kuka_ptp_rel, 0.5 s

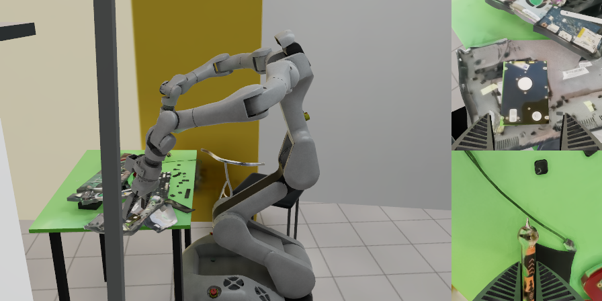R joints 6 -59 -93 -102 -27 7 75, 404 -284 46, 19 -15 -97, 57 82 -1, 15. L joints -11 77 97 -93 -62 46 -26, 435 383 58, 35 -23 -91, -57 -82 -1, 86. Base. Camera 148 1843 822, -3 -94 -34, -100 3 0

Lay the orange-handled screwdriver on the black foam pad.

R: PTP_REL {A1 3.17, A2 10.14, A3 -6.24, A4 15.73, A5 4.33, A6 -3.59, A7 -4.22}
R: GRIP(10.0)
L: PTP_REL {A1 -3.76, A2 4.81, A3 -0.89, A4 -5.25, A5 1.33, A6 4.13, A7 -2.55}
L: GRIP(87.5)
SET_base({forward 0.0, left 0.0, turn_left 0.05})
